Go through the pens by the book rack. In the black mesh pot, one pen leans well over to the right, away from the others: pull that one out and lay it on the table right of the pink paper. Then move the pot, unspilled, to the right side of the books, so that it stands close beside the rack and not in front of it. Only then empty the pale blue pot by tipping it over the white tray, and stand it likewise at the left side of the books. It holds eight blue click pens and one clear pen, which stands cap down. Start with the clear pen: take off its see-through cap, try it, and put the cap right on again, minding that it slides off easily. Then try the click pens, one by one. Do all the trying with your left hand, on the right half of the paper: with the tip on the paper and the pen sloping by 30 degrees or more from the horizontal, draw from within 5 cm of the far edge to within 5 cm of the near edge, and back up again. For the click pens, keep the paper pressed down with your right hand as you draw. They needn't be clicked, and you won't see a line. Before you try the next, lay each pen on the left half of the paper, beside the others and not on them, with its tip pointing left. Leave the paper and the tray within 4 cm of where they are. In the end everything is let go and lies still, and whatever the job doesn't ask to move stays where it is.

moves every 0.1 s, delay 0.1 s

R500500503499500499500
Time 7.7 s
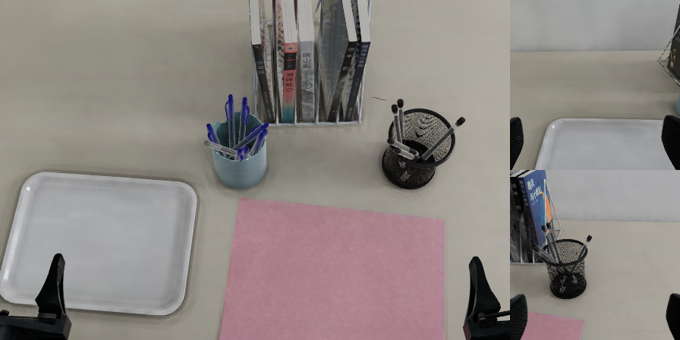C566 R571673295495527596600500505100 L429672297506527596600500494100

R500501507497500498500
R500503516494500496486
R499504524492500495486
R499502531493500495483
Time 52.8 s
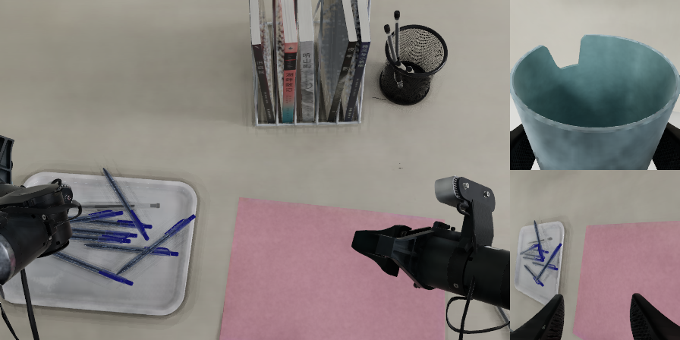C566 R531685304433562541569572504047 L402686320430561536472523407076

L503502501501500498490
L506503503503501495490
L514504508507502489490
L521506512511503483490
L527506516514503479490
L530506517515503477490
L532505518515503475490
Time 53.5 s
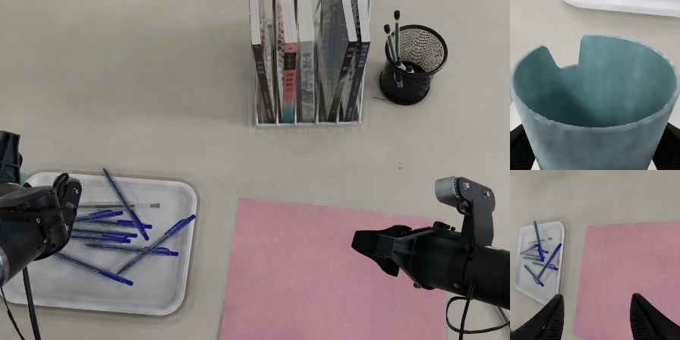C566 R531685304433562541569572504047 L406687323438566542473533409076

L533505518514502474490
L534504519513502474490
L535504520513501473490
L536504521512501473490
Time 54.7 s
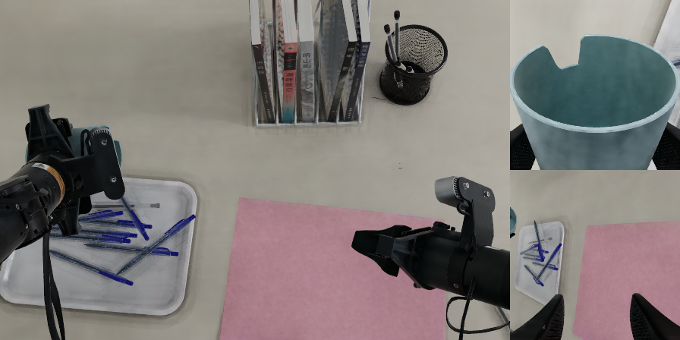C566 R531685303433562541569572504047 L436695339499577564517563424076

L541497524505500470490
L540496524504500470490
L539495524504500470490
L539494524503500470490
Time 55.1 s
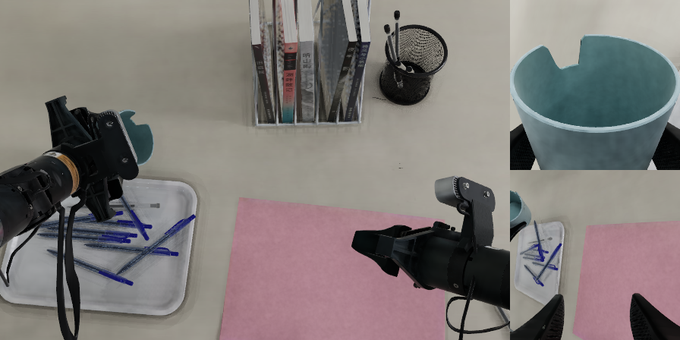C566 R531685303433562541569572504047 L445698344517575564533557425076

L539493523503501470490
L539492523502500470490
L539491523501500470490
L538491524501500469490
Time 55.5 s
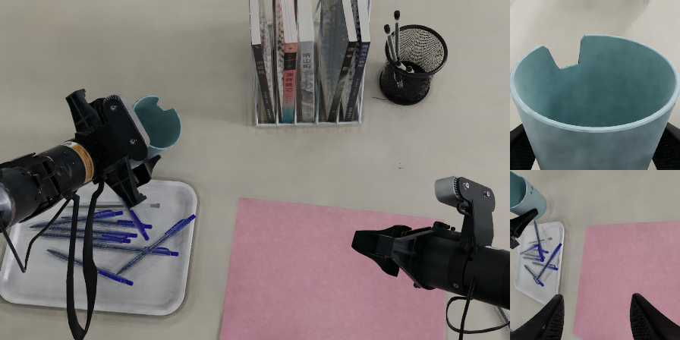C566 R531685303433562541569572504047 L457701350539567563548543424076

L537490523501500469490
L538489522501501469490
L538488522500502469490
L537487522500502469490
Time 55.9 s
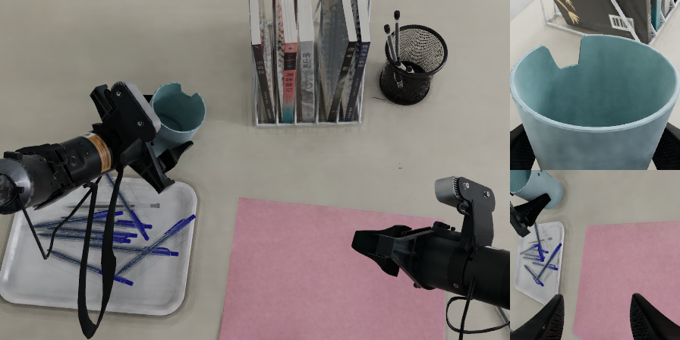C566 R531685303433562541569572504047 L467703355554558561557528423076

L537486522500503469490
L532486524501503473490
L527485528502503477490
L518485533502502484490
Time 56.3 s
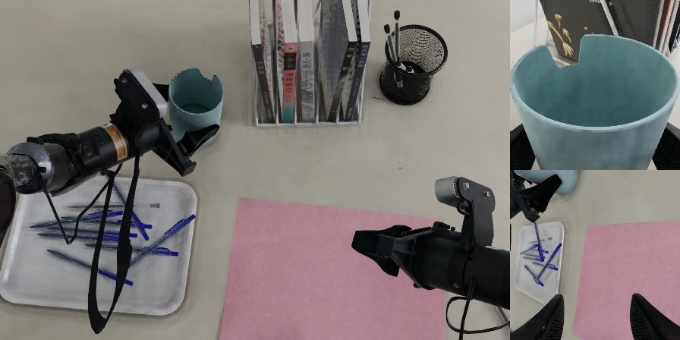C566 R531685303433562541569572504047 L477705363570542558562506421076

L512485535503501489490
L508485526503501493490
L506486522502501494490
L505488520502501496490
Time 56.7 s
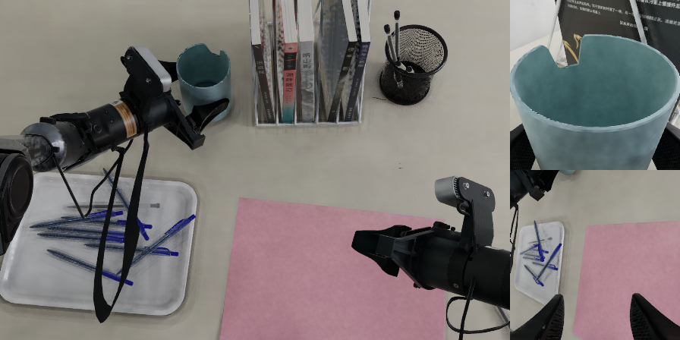C566 R531685303433562541569572504047 L480704372573536558562502421076

L504489520502501496490
L503490515502501496490
L502490510502501496490
L503492506502501496490
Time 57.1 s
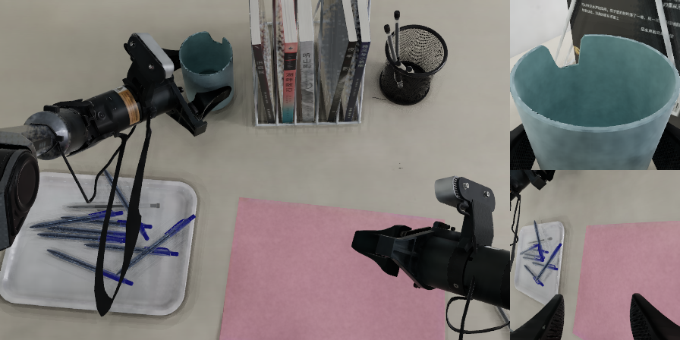C566 R531685303433562541569572504047 L481705377574535558561501421076

L503493504502501496490
L504495503502501496490
L504495503503501496490
L504497502503501496490
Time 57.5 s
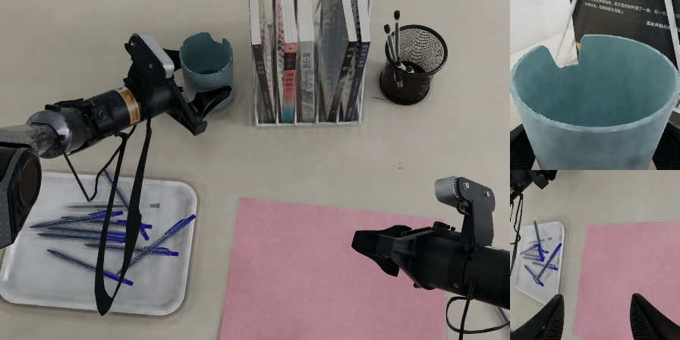C566 R531685303433562541569572504047 L481706378574535557561501421076

L504497502502500496490
L503498501501500497490
L503500501
L503500501
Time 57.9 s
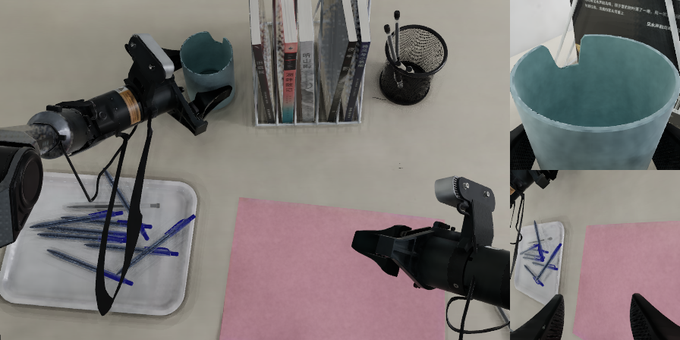C566 R531685303433562541569572504047 L481706378575534558561501421076

L503499501
L502499501
L502499501
L502499501
L503500500
L502499500
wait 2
L501499500500500499524
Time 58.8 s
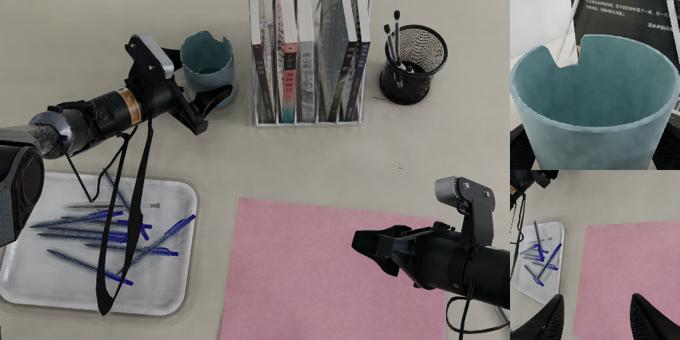C566 R531685303433562541569572504047 L481706379575532558561501421076

L501499500500500499524
L500498500501500499515
L501494501
L501494501
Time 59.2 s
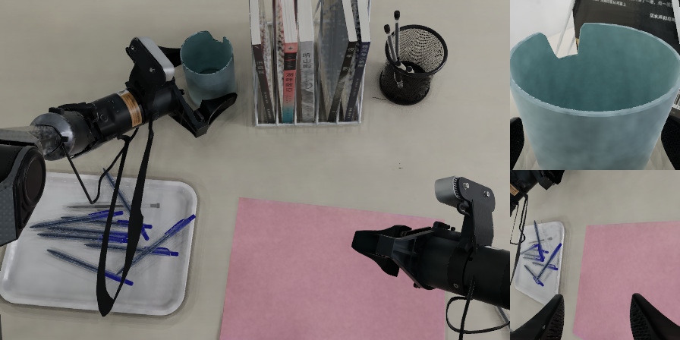C566 R531685303433562541569572504047 L481708378575533558561500421099

L501494501
L501495500
L498494498
L495494496
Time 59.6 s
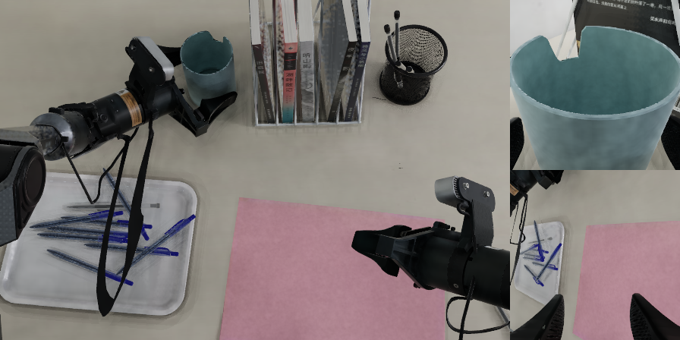C566 R531685303433562541569572504047 L481707378575532558561500421099

L489493491
L483493487
L475494482
L471494477
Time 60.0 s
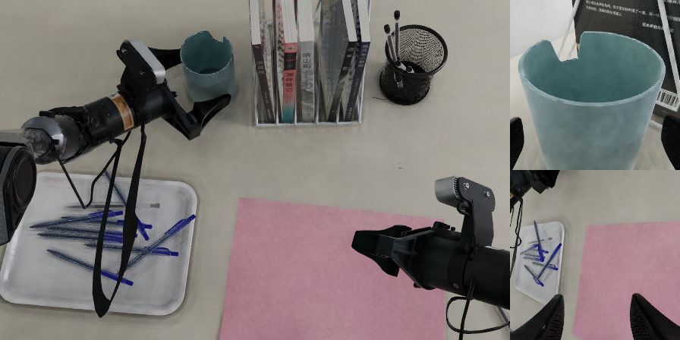C566 R531685303433562541569572504047 L478705376575531558562499421099

L470494474501500504500
L471494473501500507500
L480494475502498513500
L488495477503497517500
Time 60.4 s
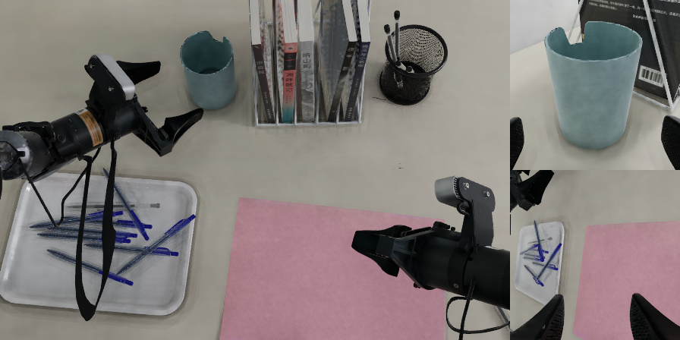C566 R531685303433562541569572504047 L468703368573533560563502422099

L491498480503496522500
L493500482503495524500
L493500482502496525500
L493500481502497525500
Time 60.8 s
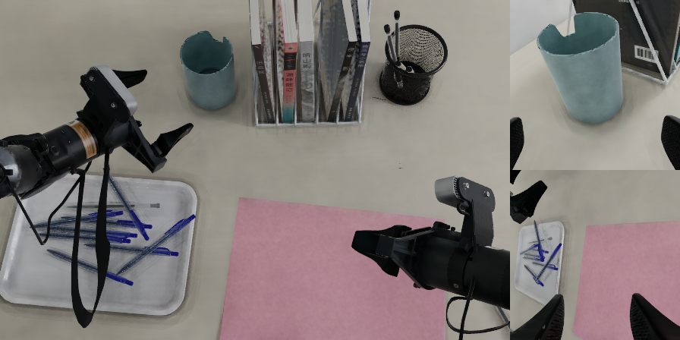C566 R531685303433562541569572504047 L465700362562545565563521425099

L492500480502498525500
L492500479501498525500
L491500478500499526500
L490499478499499526500
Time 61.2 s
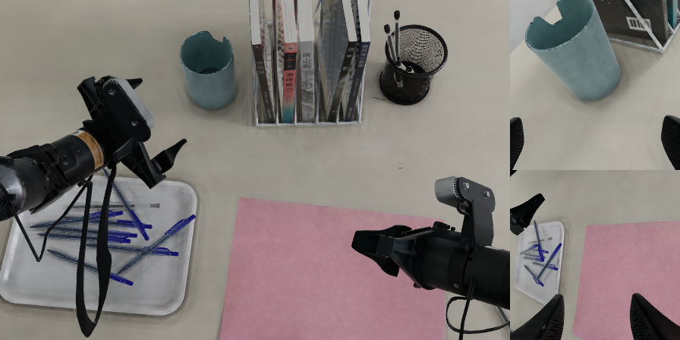C566 R531685303433562541569572504047 L463698356547557568556540427099

L490499476498500525500
L490499475497501525500
L490499474495502525500
L489498473494503525500
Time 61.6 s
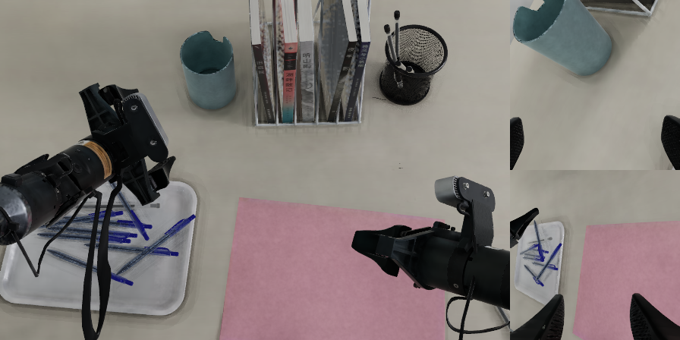C566 R531685303433562541569572504047 L460696349531567567542554427099

L489498471491504524500
L489497470490505523500
L489496469487506522500
L490494470486506520500
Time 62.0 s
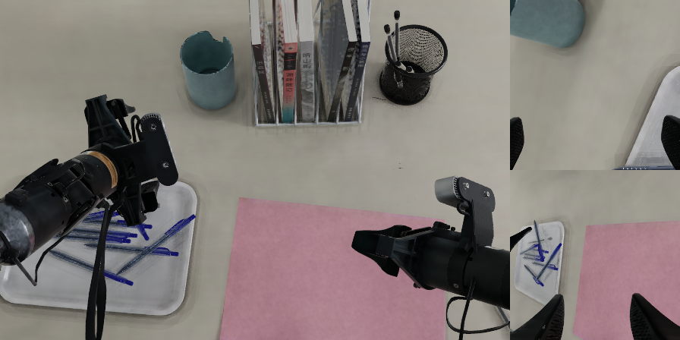C566 R531685303433562541569572504047 L458694341517577562525557422099

L490493469483506517500
L490493468481507516500
L490494468479507513500
L490495468477507511500
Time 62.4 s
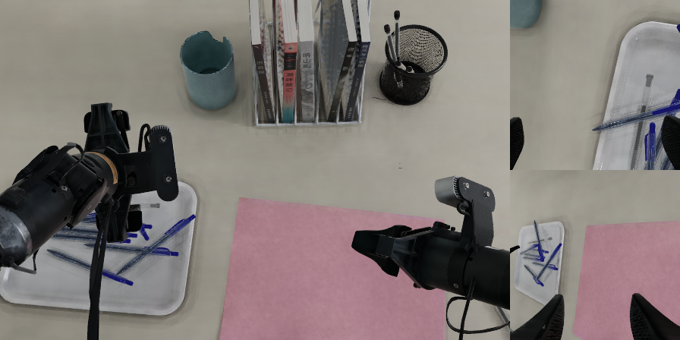C566 R531685303433562541569572504047 L455692332505588548509547412099

L491495469477507508500
L492495472479506505500
L493497477482505504500
L493499481484504503500
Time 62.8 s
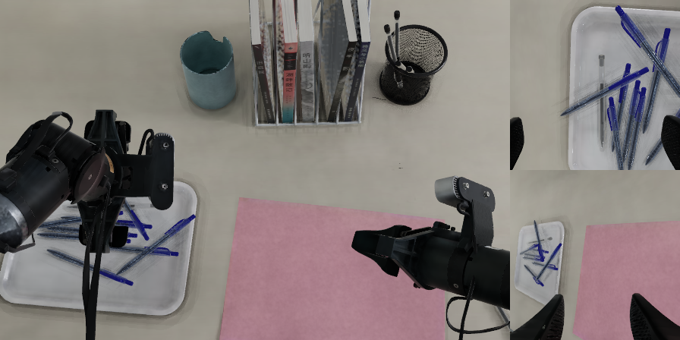C566 R531685303433562541569572504047 L453689323500597525496525403099

L494500483485503502500
L494501485486503501500
L494500485487502501500
L495501487489502501500
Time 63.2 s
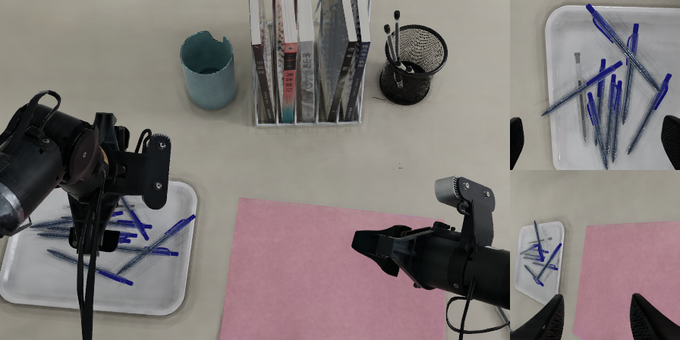C566 R531685303433562541569572504047 L452688319500599513493513401099

L495501488489502501500
L495500488489502501500
L496501490491501501500
L496501492494501501500
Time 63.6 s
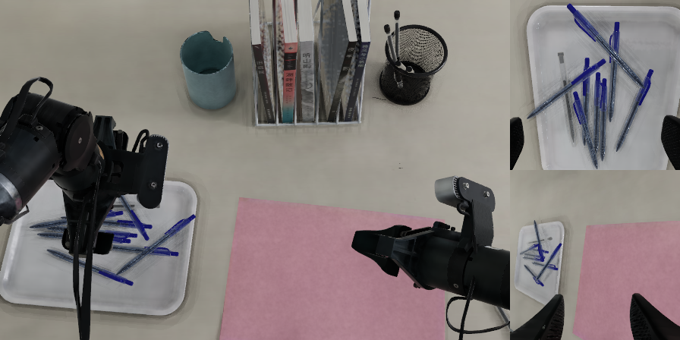C566 R531685303433562541569572504047 L451687316501600505490505401099

L497502494496500502500
L497502495496500502500
L497502495496500502500
L496502495496500502500
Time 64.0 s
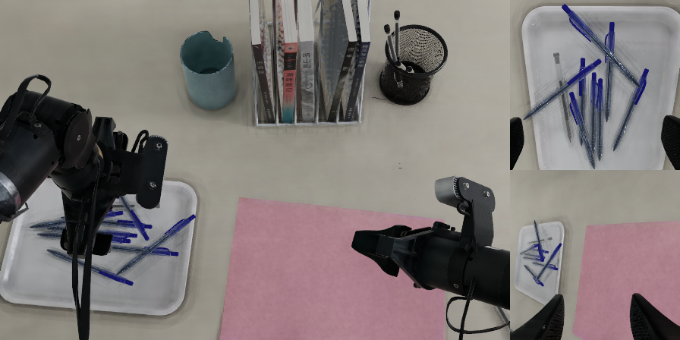C566 R531685303433562541569572504047 L451687316501600504490504401099

L497501496497500501500
L498501498
hold
hold
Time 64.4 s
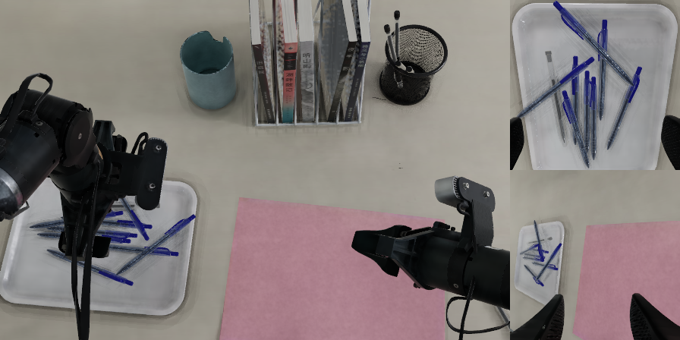C566 R531685303433562541569572504047 L451687315500600501490501400099

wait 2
L500503504501503500494
L499506508501506500494
L498512514501513500480
L498517520502519500482
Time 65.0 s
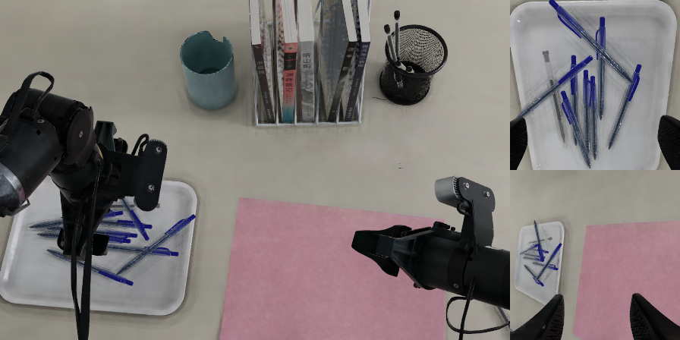C566 R531685303433562541569572504047 L450688315499600499488499401094

L498521524502523500473
L498523526503524499481
L497523527503525499473
L497523527503526499481
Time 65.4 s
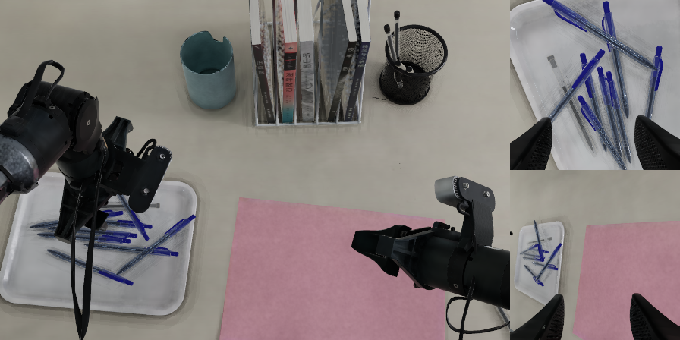C566 R531685303433562541569572504047 L449696321499600498462498408054

L498521525503524499476
L499520523502522499484
L500521517502516499489
L501523512502511499495
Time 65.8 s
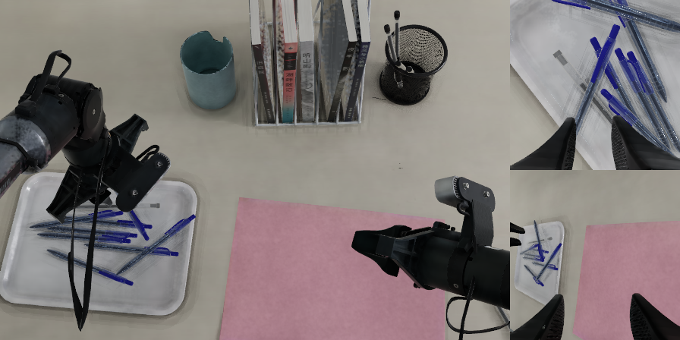C566 R531685303433562541569572504047 L447704328499600499439498421025

L502525508502505499500
L502527504
L502523501
L502516500
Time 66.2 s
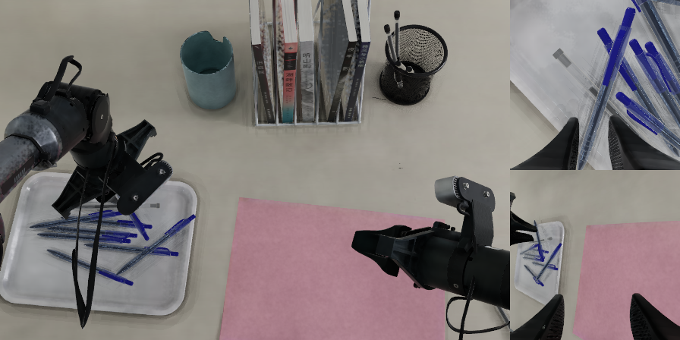C566 R531685303433562541569572504047 L448711331500600500433499425021

L502508500
L502504500
L502503499
L502503498
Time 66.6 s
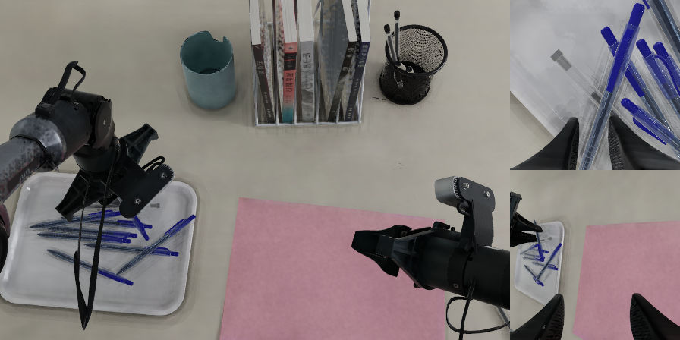C566 R531685303433562541569572504047 L448714331500600500433500425021

L502503498
L502503498
L501503498501500500479
L501503498500500500479
L501503500501500499493
L501503500500500500493
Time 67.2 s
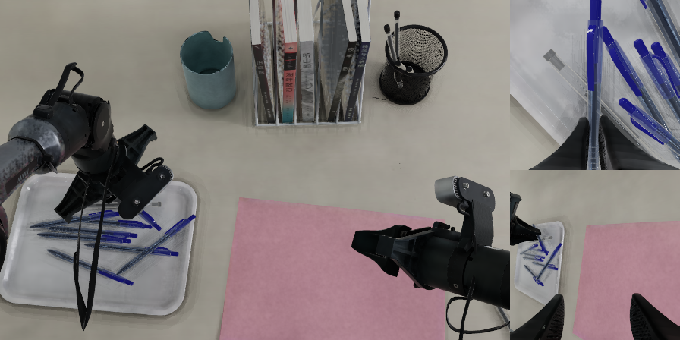C566 R531685303433562541569572504047 L447714331500600500434500425007

L501503500500500500493
L501497499
L500491499
L500479499
L499468499
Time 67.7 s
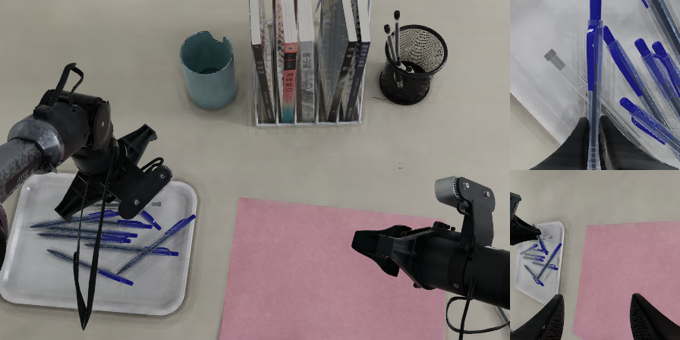C566 R531685303433562541569572504047 L447714331500600501434501425007

L499465500
L499467501
L499476501
L499483501
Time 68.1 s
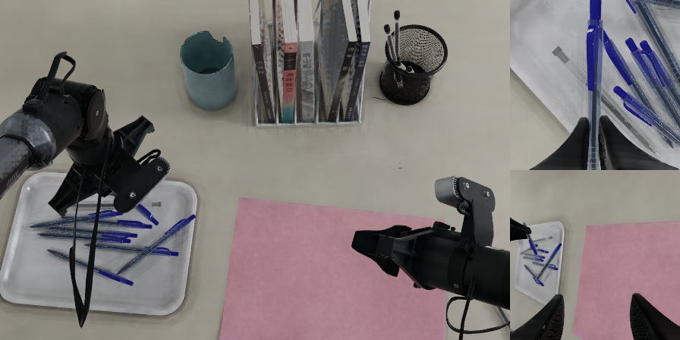C566 R531685303433562541569572504047 L448707331500600500433500425007

L499487501
L499489501
L499489502
L499491502
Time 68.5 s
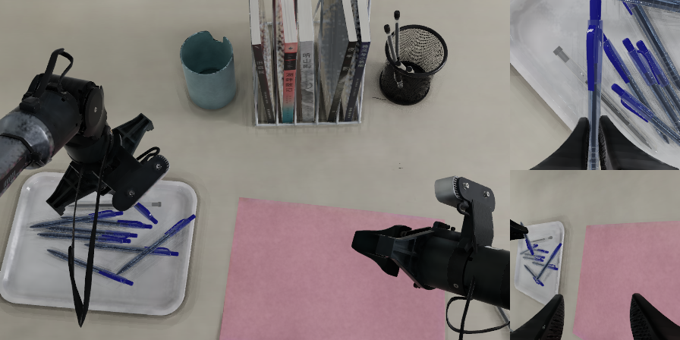C566 R531685303433562541569572504047 L448705331500600500433500425007

L499494501
L499497500
hold
hold
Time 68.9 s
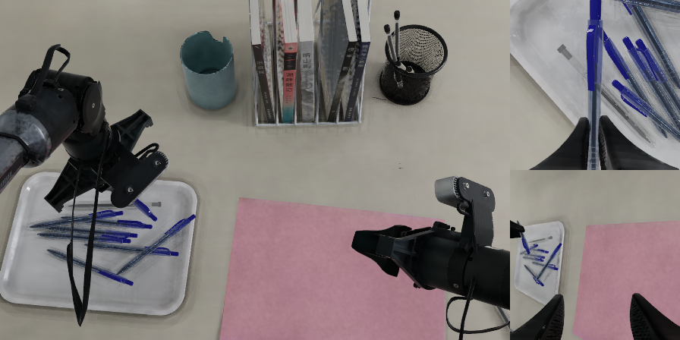C566 R531685303433562541569572504047 L448703331500600501433501426007

hold
L495501494500498500493
L492503488500496500493
L485505476499491500493
L480507468499488500493
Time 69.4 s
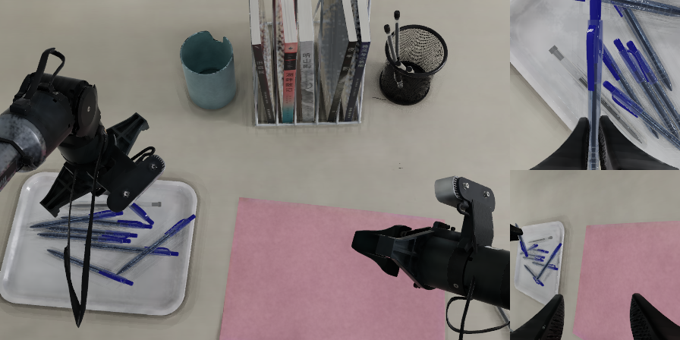C566 R531685303433562541569572504047 L446703328500600500435500424007

L479507467500487500493
L479507467501486500493
L479507467501485500493
L478508466501484500493
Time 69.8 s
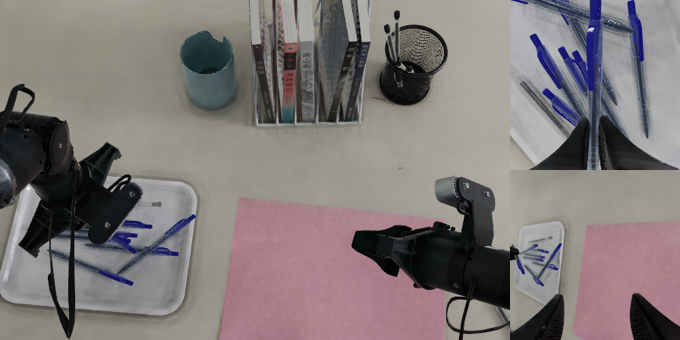C566 R531685303433562541569572504047 L439704316500600498446498416007

L485506478501489500493
L485508477502488500493
L483510474503486499493
L484511476502487499493
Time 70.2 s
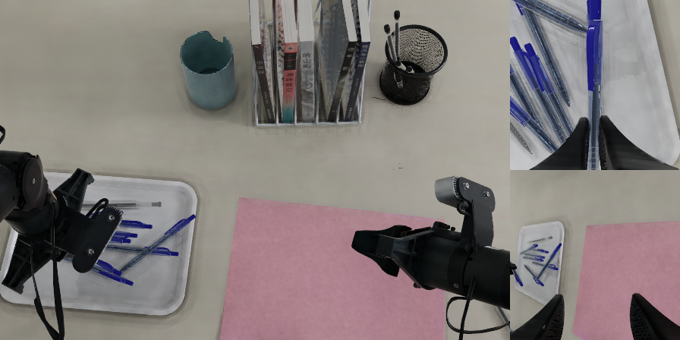C566 R531685303433562541569572504047 L434705308500600498456498410007

L489517483501491500494
L494523489502493500494
L497525495502495499493
L499524497501497499493
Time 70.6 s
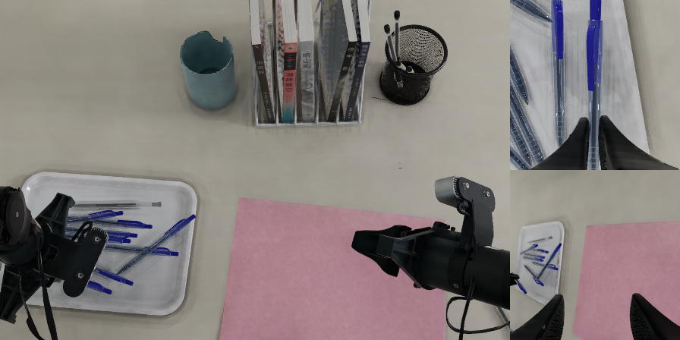C566 R531685303433562541569572504047 L429710301500600500466500406007

L500519499
L501514499
L500510498
L500507498
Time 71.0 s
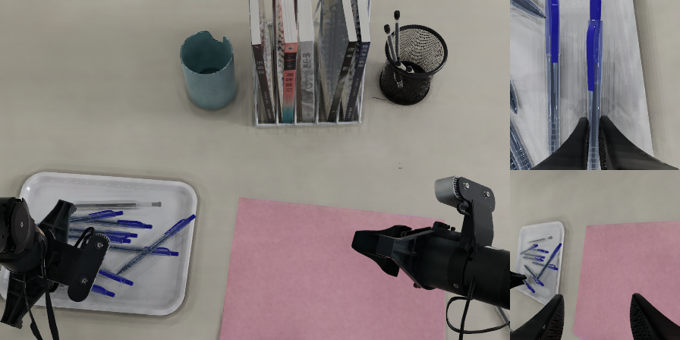C566 R531685303433562541569572504047 L429714301500600501468501405007

L500506497499499500514
L501506497499499500510
L501506497499499500506
L500504498
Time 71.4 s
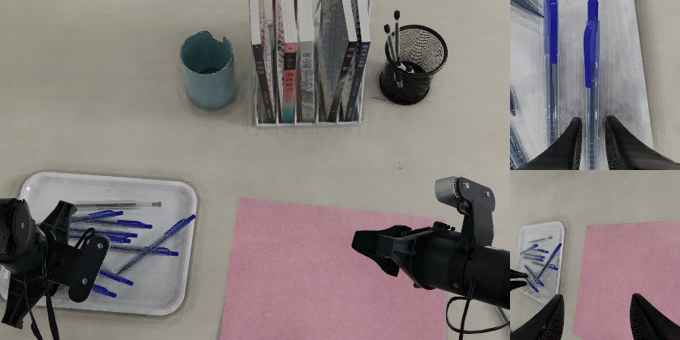C566 R531685303433562541569572504047 L429715301500600501468501405017

L500502499
hold
L500496499
L500491499
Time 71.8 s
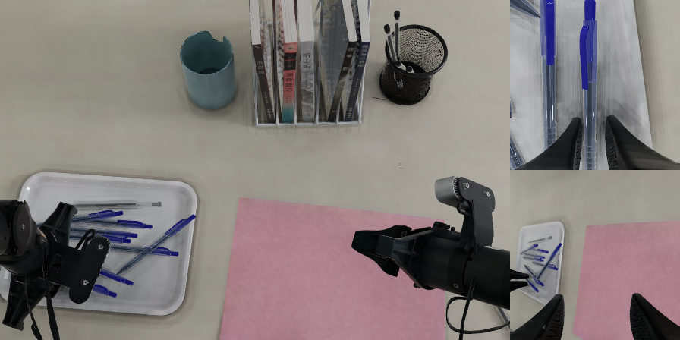C566 R531685303433562541569572504047 L429716300500600501469501405017

L504482506499499500506
L507472513500497500506
L514466526500494500516
L520465535500491501513
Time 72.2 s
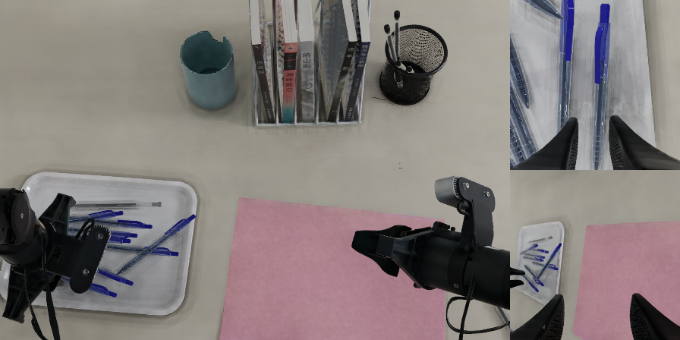C566 R531685303433562541569572504047 L429712302500600501471501404022

L524465541500489501520
L525467541499487501515
L523469539498487501519
L522470537498487501513
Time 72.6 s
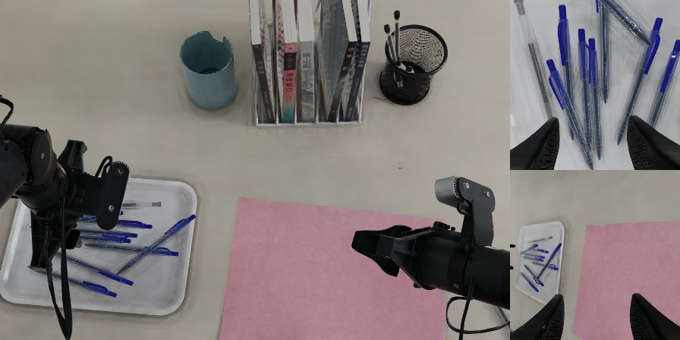C566 R531685303433562541569572504047 L438701318501600502486502401052

L516476527499490502511
L511481518499492502506
L505488508499496502500
L502493503
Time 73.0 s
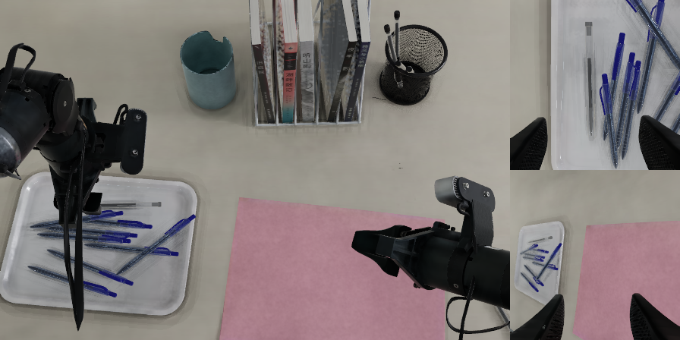C566 R531685303433562541569572504047 L444695327501600502498502400066

L500495500
L499495499
L499495500
L500495500
